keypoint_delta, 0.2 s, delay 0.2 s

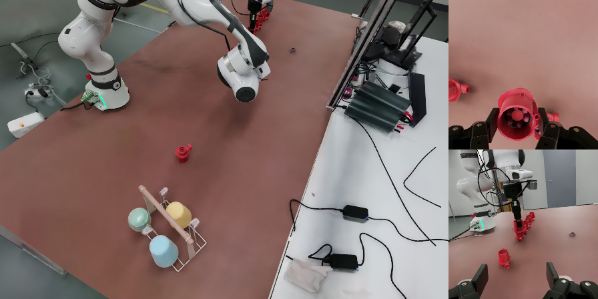R 153 631 998, 14 18 97, 98 12 -16, 77. L 196 688 1379, 1 100 3, -8 3 -100, 49. Camera 859, 5 80 60, 100 -6 0

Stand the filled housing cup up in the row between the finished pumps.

R479485478494535493500548484 L482531559502497529494502450
